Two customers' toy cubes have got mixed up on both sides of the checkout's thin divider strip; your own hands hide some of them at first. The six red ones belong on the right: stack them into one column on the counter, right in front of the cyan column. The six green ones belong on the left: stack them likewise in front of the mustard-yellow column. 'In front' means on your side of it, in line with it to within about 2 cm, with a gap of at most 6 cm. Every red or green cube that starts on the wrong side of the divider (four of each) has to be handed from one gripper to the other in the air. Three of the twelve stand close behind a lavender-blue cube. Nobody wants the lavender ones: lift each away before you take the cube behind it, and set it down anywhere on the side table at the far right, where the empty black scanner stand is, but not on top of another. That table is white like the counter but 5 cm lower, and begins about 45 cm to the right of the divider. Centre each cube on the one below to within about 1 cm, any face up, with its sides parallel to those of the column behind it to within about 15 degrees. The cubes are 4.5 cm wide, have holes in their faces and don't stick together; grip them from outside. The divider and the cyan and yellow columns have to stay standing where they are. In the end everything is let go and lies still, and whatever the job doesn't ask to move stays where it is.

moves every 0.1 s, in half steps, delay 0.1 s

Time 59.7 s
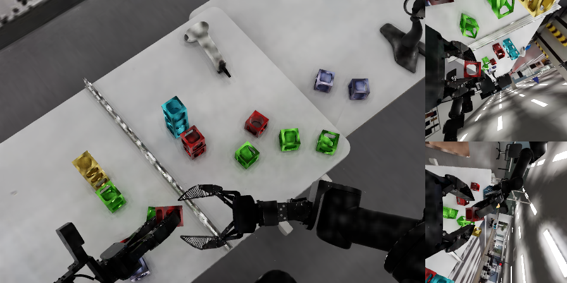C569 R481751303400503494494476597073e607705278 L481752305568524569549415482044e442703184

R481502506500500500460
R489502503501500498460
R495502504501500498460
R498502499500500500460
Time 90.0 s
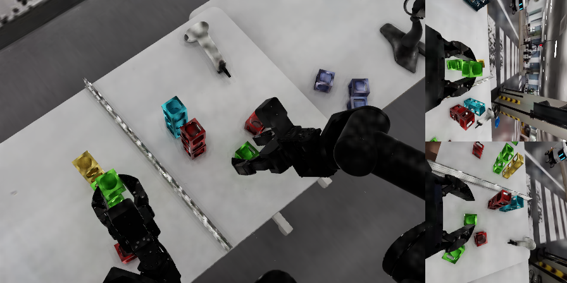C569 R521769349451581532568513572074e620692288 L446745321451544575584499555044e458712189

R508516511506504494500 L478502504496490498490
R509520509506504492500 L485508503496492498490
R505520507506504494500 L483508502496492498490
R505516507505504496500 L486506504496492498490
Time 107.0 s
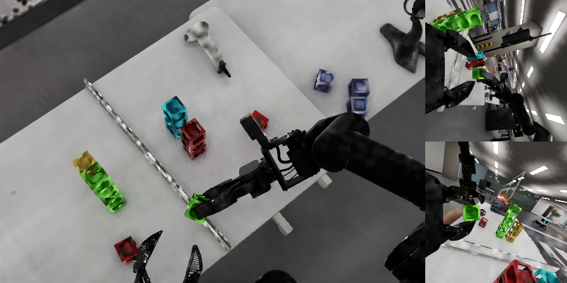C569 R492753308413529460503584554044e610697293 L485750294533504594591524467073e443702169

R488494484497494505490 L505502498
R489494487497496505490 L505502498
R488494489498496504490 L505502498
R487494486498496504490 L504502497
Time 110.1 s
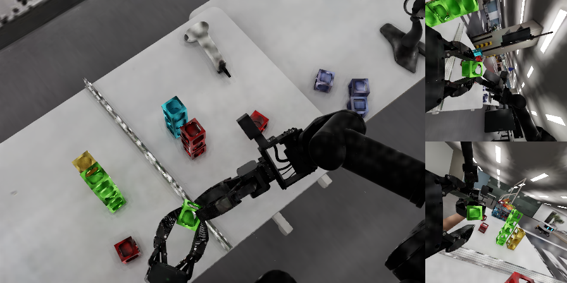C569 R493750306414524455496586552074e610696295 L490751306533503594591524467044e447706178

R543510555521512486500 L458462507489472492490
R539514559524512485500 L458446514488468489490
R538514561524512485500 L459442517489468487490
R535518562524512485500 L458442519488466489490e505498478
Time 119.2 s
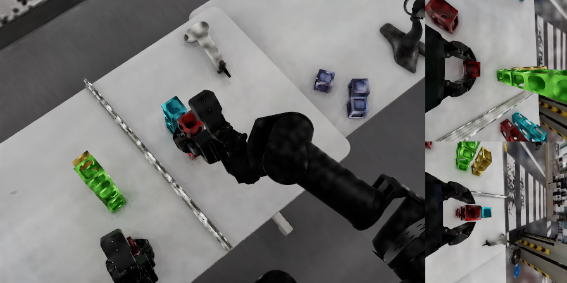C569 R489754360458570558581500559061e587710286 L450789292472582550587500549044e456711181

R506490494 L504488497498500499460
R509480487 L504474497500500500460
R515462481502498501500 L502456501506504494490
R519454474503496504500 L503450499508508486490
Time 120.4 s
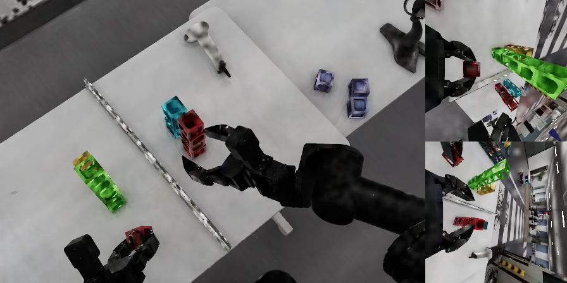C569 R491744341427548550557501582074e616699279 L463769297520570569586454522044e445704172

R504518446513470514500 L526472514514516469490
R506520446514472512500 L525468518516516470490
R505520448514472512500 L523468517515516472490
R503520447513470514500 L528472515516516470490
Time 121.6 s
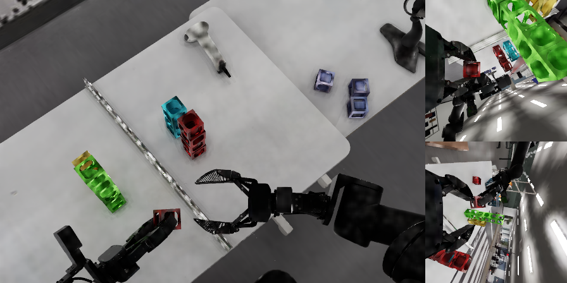C569 R490749311400509504503481598074e617700276 L479753304568524570549414482044e443703183

R499508481504492505500 L504496505
R499504481503492504500 L503496504
R500506484504494502500 L503496504
R500504484504494502500 L505496503
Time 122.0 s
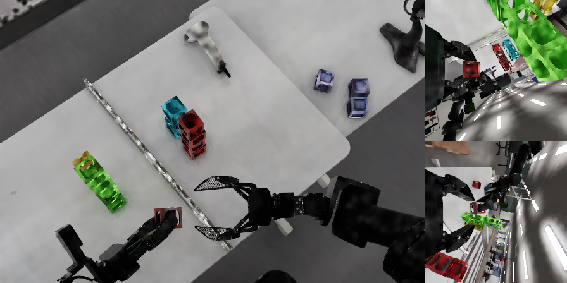C569 R490750308400505499498478597074e614702276 L480753305568523569548414482044e443704184

R498504483503494504500 L505494503
R499504486503494504500 L505494503
R500504491 L504496502
R502502496 L502498501
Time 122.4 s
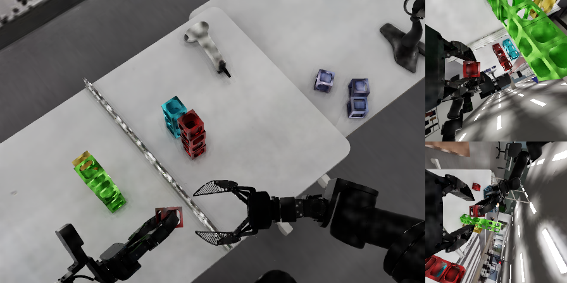C569 R490750305400503496495476597074e612703276 L480752305568523569548414482044e443704184

hold
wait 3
R488504493
R473508490501498498500
R452506492
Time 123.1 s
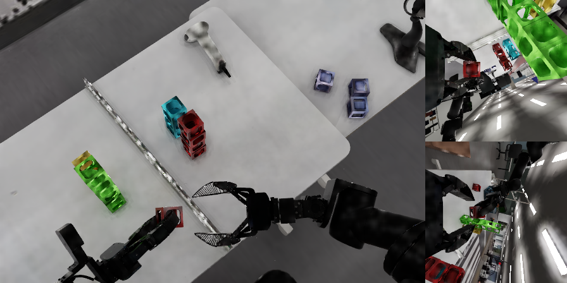C569 R489751304400504494494476597074e611704276 L480752305568523569548414482044e443704184

R440504497
R446500498500500500483
R461500502500500500483
R478500502500500500460
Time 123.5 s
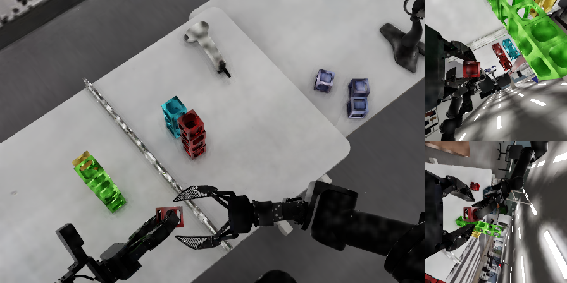C569 R479752303400504494493476597068e605707276 L480752305568523569548414482044e443704184

R488500501500500500460
R497502501500500500460
R496502498500500500460
R497502496500500500460 L502498501500500500531
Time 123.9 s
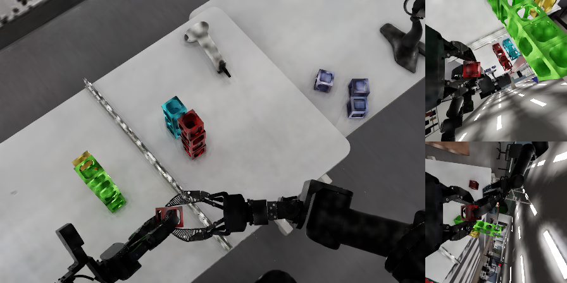C569 R477751303400504494493476597044e604708276 L480752305568523569548414482044e443704184

R497502496501500498460 L502498501500500500531
L491494491500500500527
L479496480500500500513
R511498508498502499490 L463494467499500502500
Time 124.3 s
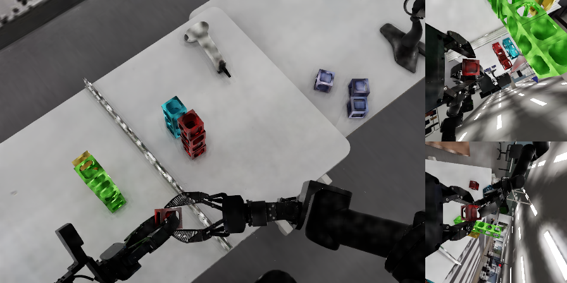C569 R476752303400504494493475597044e604707276 L480751304568523569548414481071e442703183

R521496511 L458494459497498505500
R521488532494516494490 L451504456495496518500
R515480549490526493490 L450516453491494529500
R512472554489530492490 L450520453489494533500
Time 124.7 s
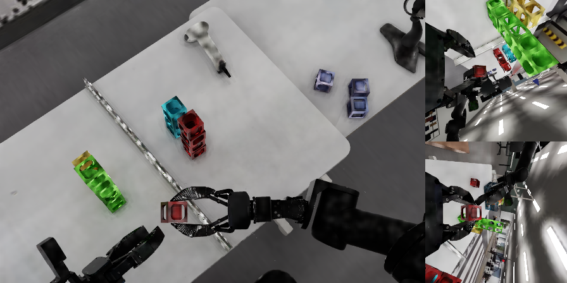C569 R480751308400507501500479598044e608705275 L471751297565530570555418484073e438699176

R512472558488532489490 L451520456490494531500
R512470558487532491490 L453522457490494531500
R512468558487532491490 L451524456489494533500
R512470558488532489490 L451524456489494533500
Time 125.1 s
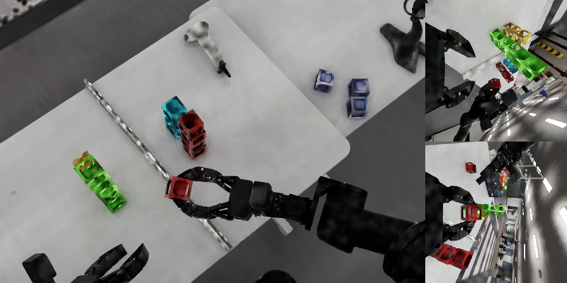C569 R482747320404516524522488597044e615702273 L461756288552549569573432493073e435693166

R510466558487530491490 L451524456491494534500
R507466558487530491490e498504483 L453526457491494534500
R508466561490532490490e489512483 L453526457489494533500e502482467
R508464561489534492490 L453526457490494531500e503484470
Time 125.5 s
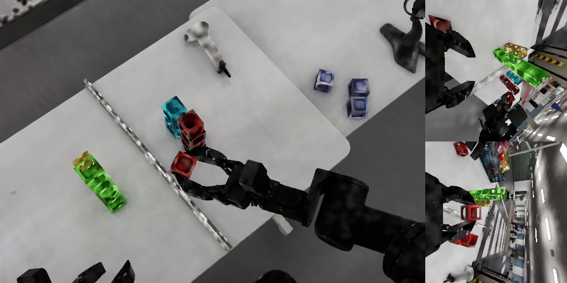C569 R485743332414528543543495590044e616701270 L450761279535565567588452501073e433688158

R508466561489532492490 L451526456490494531500
R507462563489532492490 L451528456489494533500
R507464563489532492490 L453526457489494533500
R502470539495518497490 L474516472492498519500
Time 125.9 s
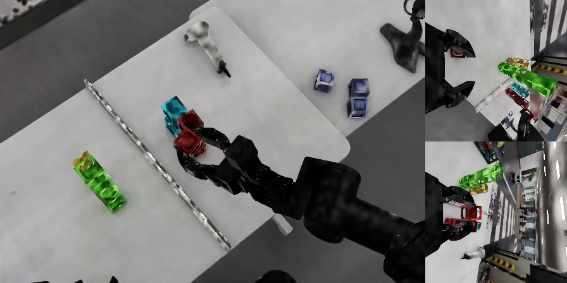C569 R487739344429539558563499578044e611705269 L440766271515576563596474508073e433684153

R501474537496514498490 L478516477494498515500
R509484539492518494490 L470518475494496520500
R503474540494520494490 L475520471492496519500
R501478528499514497490 L486514479494498511500
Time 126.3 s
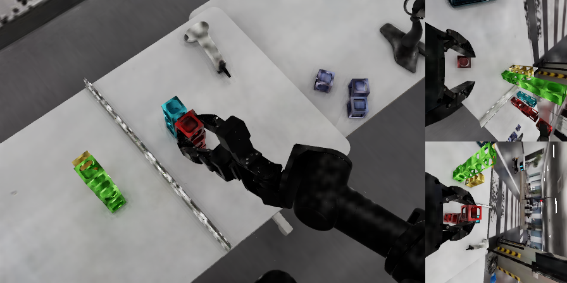C569 R488736352439546565573500569044e603709270 L434769266503580560599488511073e433683151

R501490519498508499490 L491518486496500507500
R505500516496508498490 L490520488497500510500
R504500518497508496490 L492522489496498507500
R501502514499506497490 L496518491497498505500
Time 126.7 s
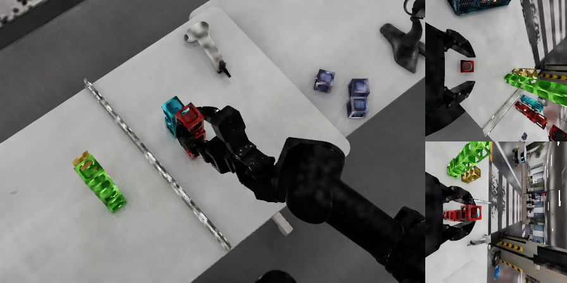C569 R489735355444548568577500563044e596712271 L432773264497581559599495512073e433683151

R503500515498506499490 L493518492496498507500
R504502514496508498490 L494518490497498505500
R504502514499508497490e493500517 L494518490497498505500
R502500510e504496518 L493512492
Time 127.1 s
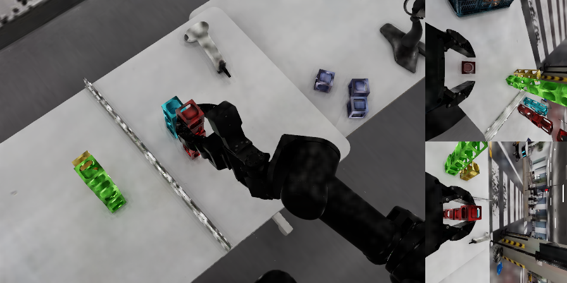C569 R489735358448550569580500560044e594712271 L431775263494582558599498513073e434684151

R503502504 L498508495
L498504495
L498504495
L500504496
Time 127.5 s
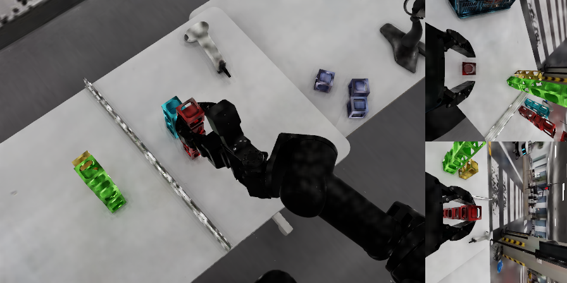C569 R489735358449550570581500559044e594712273 L430776263493582557599499514073e435685151

L499504497
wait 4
R498512504 L499514497
R496526507498500499490 L498526495
R497530505 L501544494
R497522505 L502556496
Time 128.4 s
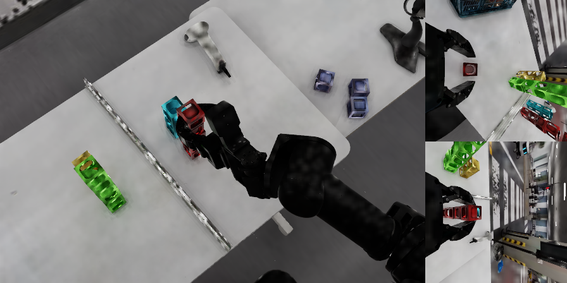C569 R489738359449550570581499559044e594712273 L430780262492582557599500514073e436686152

R496514503 L504548497500500500484
R497510501 L500534500500500500484
R498506499499498502525e508496511 L498516504500500500460
R500504500499498502525e510494512 L498508504500500500460
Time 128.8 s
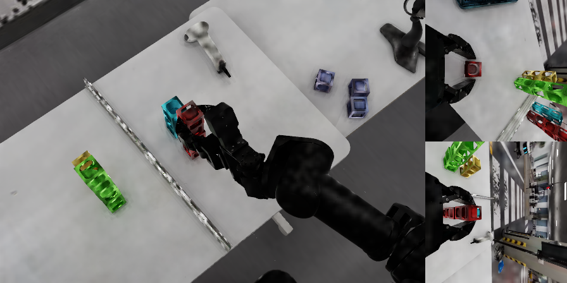C569 R489741359449550570581500559045e594712273 L430788261492582557599500514058e438690153

R501504503500500500522 L498500504500500500460
R500502500500500500511 L499500502500500500460
R506492492 L500486500500500500460
R513480484 L500472500500500500460
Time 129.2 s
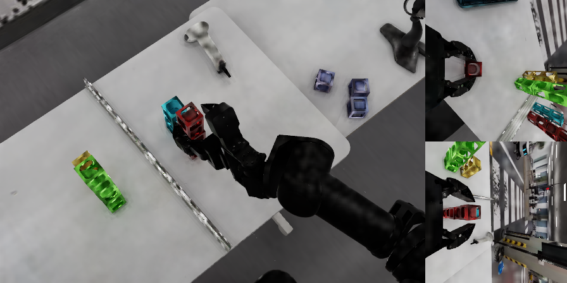C569 R489741359448550569580500560067e596711274 L430789262492582556599500514044e438690153

R520468472502498501500 L500452504503502495490
R524462463504496502500 L502440508506502489490
R517480452508482506500 L517446523508504481490
R509498446512470511500 L537456536510506473490
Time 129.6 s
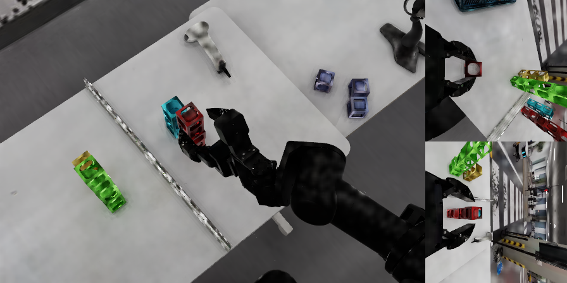C569 R492735353445548568578500563068e602709271 L432780262498582558599494513044e436686152

R508518438513466509507 L542462545510504473490
R504524434513464509507 L538464548511504474490
R502530437513464509506 L541466547511506472490
R503534440511466508500 L537466545510504473490
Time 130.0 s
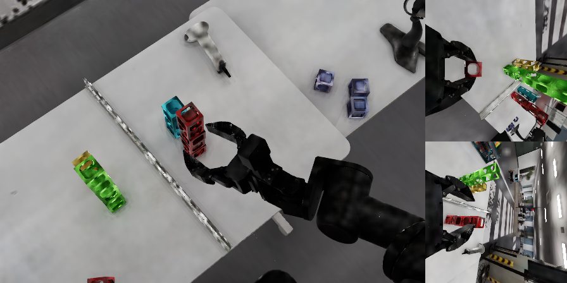C569 R492735341425535557560499580073e618701270 L442774270517576562596473507044e435687154

R503534440511466508500 L537466549510504473490e510526524
R502532442513466509500 L542468549510504473490e513528527
R503532443513466509500 L540468549510504473490
R502532445513466509500 L539470546510504473490
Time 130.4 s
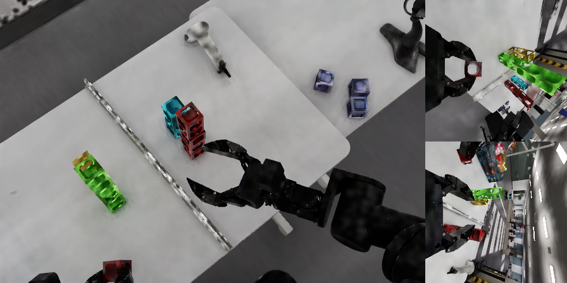C569 R491740327409521536535493593074e623697270 L453767280536566566587451501044e437693160

R502532446515466510500 L542472545511504472490
R499530447515468510500 L544472544511506472490
R498528449513468509500 L543472546510506473490
R497526451513468509500 L543472546510504473490
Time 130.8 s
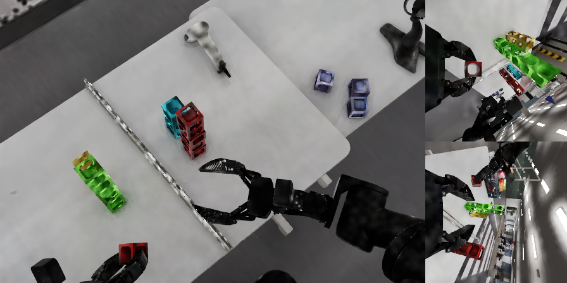C569 R491744317402512517515486598074e621698272 L462762287549554569577437495044e438697166

R498524461513472509500 L544474544508504472490
R497522464510476507500 L544474544509504471490
R496514482505488503500 L523482528507502483490
R497508489504494502500 L519486524505502487490
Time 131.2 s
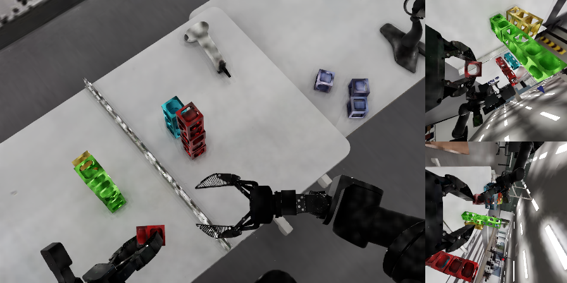C569 R491748309400506499498478598074e615702274 L471758296560539570564424489044e441701174

R499506486503492504500 L523482528507504483490
R498508483503492504500 L529480531507504483490
R498506492 L513490518503502490490
R498502495 L510490515501502494490
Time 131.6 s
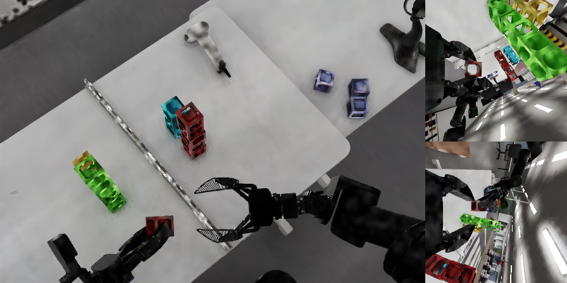C569 R491750306400504495494476597074e612703275 L476755300565530569555418484044e443703179

R498502495 L512490516503500495490
R498502495 L514486516504500493490
R498502495 L511490513503502495490
R499502497 L510492510503502495490
